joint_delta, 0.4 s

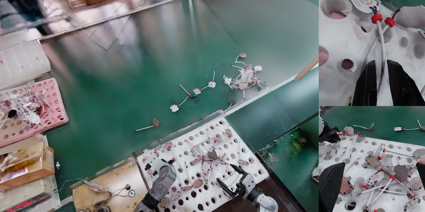R joints 22 -20 -69 -37 31 42 73, 168 -279 178, 89 36 -26, 38 -93 0, 82. L joints -50 -3 -41 12 -86 4 83, 334 -55 57, 60 -5 -80, 42 -83 36, 13. Camera 106 31 953, 51 -17 -84, -33 -95 0

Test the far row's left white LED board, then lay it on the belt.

L490495499546503497461501
